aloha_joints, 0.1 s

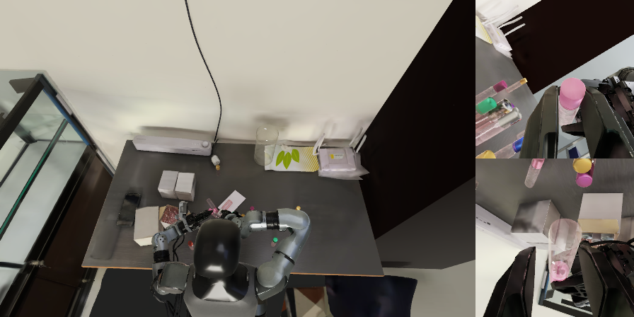R joints -101 -51 74 -36 -69 -39 47, 243 43 171, 47 52 -71, -85 48 -22, 31. L joints -14 24 21 -10 -80 65 -40, 256 77 178, 47 -84 27, -53 -3 85, 17. Camera -114 -42 1103, 56 3 -83, 7 -100 1
[-0.236, 0.419, 0.365, -0.170, -1.401, 1.131, -0.694, 0.21, -1.768, -0.883, 1.289, -0.620, -1.205, -0.684, 0.823, 0.38]

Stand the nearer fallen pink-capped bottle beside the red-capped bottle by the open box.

[-0.236, 0.419, 0.365, -0.170, -1.401, 1.131, -0.693, 0.10, -1.771, -0.883, 1.289, -0.620, -1.201, -0.686, 0.823, 0.39]
